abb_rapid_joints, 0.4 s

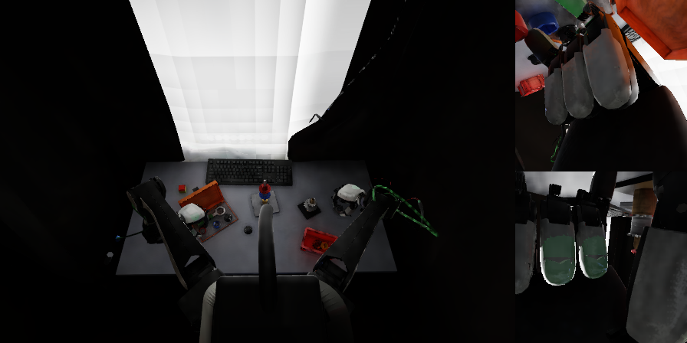R joints -100 -60 97 -4 75 -17, 389 -365 20, -31 59 -75, -89 -46 0, 37, tips 37 101 77, 40 41 85, 18 74 8, 34 71 -5, 48 69 -18. L joints 103 -48 54 -2 -82 44, 257 273 42, -33 -58 -75, 87 -50 1, 29, tips 29 -96 89, 32 -45 95, 16 -73 20, 28 -76 2, 48 -71 -4. Camera -169 15 1170, 55 1 -83, 2 -100 0
T_ROB_R: MoveAbsJ [-99.7,-60.4,97.3,-3.6,75.2,-17.5], vmax, fine, tool0;
T_ROB_R: g_MoveTo 36.7;
T_ROB_R: Set_thumb [37.2,100.8,76.5];
T_ROB_R: Set_index [40.2,41.2,85.1];
T_ROB_R: Set_middle [17.9,73.8,8.2];
T_ROB_R: Set_ring [34.2,71.4,-5.4];
T_ROB_R: Set_little [47.8,69.4,-17.8];
T_ROB_L: MoveAbsJ [103.1,-48.2,54.3,-2.5,-81.8,44.0], vmax, fine, tool0;
T_ROB_L: g_MoveTo 28.8;
T_ROB_L: Set_thumb [29.4,-96.4,88.8];
T_ROB_L: Set_index [32.5,-44.9,95.2];
T_ROB_L: Set_middle [15.9,-72.8,20.3];
T_ROB_L: Set_ring [28.0,-76.0,2.2];
T_ROB_L: Set_little [47.7,-71.4,-3.9];

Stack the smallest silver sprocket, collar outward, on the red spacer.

T_ROB_R: MoveAbsJ [-94.9,-49.4,83.8,-3.2,70.2,-17.4], vmax, fine, tool0;
T_ROB_R: g_MoveTo 51.3;
T_ROB_R: Set_thumb [37.0,102.5,76.8];
T_ROB_R: Set_index [40.0,38.5,85.8];
T_ROB_L: MoveAbsJ [103.5,-47.8,54.3,-2.0,-82.7,43.0], vmax, fine, tool0;
T_ROB_L: g_MoveTo 17.9;
T_ROB_L: Set_thumb [29.4,-96.6,88.8];
T_ROB_L: Set_index [32.5,-44.8,95.2];
